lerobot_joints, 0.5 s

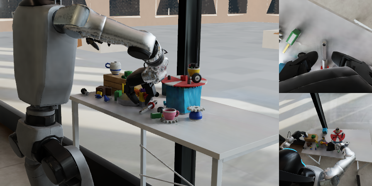R joints -62 -48 86 26 -67 -32 -47, 292 -91 40, 16 4 -99, -33 94 -1, 27, tips -25 61 125, -25 94 118, -53 38 50. L joints -31 72 -25 -5 -10 4 -13, 326 164 205, -7 -59 -81, 85 -46 26, 36, tips 22 60 122, 25 101 125, 50 39 48. Camera -589 -1060 372, 65 72 -22, 74 -67 1
{"right_j1.pos": -62.3, "right_j2.pos": -48.1, "right_j3.pos": 85.9, "right_j4.pos": 26.0, "right_j5.pos": -66.7, "right_j6.pos": -31.7, "right_j7.pos": -46.9, "right_grip.pos": 28, "right_thumb_x.pos": -25.5, "right_thumb_y.pos": 61.4, "right_thumb_z.pos": 124.8, "right_index_x.pos": -24.9, "right_index_y.pos": 94.4, "right_index_z.pos": 117.6, "right_middle_x.pos": -53.4, "right_middle_y.pos": 37.5, "right_middle_z.pos": 50.1, "left_j1.pos": -30.8, "left_j2.pos": 72.0, "left_j3.pos": -24.6, "left_j4.pos": -4.7, "left_j5.pos": -9.9, "left_j6.pos": 3.5, "left_j7.pos": -13.2, "left_grip.pos": 37, "left_thumb_x.pos": 22.4, "left_thumb_y.pos": 60.3, "left_thumb_z.pos": 122.3, "left_index_x.pos": 24.7, "left_index_y.pos": 101.3, "left_index_z.pos": 125.1, "left_middle_x.pos": 49.7, "left_middle_y.pos": 39.1, "left_middle_z.pos": 47.8}

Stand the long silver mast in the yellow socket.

{"right_j1.pos": -62.2, "right_j2.pos": -47.7, "right_j3.pos": 86.6, "right_j4.pos": 26.5, "right_j5.pos": -67.1, "right_j6.pos": -31.4, "right_j7.pos": -47.3, "right_grip.pos": 35, "right_thumb_x.pos": -25.4, "right_thumb_y.pos": 62.1, "right_thumb_z.pos": 124.7, "right_index_x.pos": -24.8, "right_index_y.pos": 94.2, "right_index_z.pos": 117.5, "right_middle_x.pos": -53.4, "right_middle_y.pos": 37.6, "right_middle_z.pos": 50.0, "left_j1.pos": -30.6, "left_j2.pos": 72.3, "left_j3.pos": -23.8, "left_j4.pos": -4.3, "left_j5.pos": -10.5, "left_j6.pos": 3.4, "left_j7.pos": -13.2, "left_grip.pos": 45, "left_thumb_x.pos": 22.4, "left_thumb_y.pos": 60.3, "left_thumb_z.pos": 122.3, "left_index_x.pos": 24.7, "left_index_y.pos": 101.3, "left_index_z.pos": 125.1, "left_middle_x.pos": 49.7, "left_middle_y.pos": 39.1, "left_middle_z.pos": 47.7}
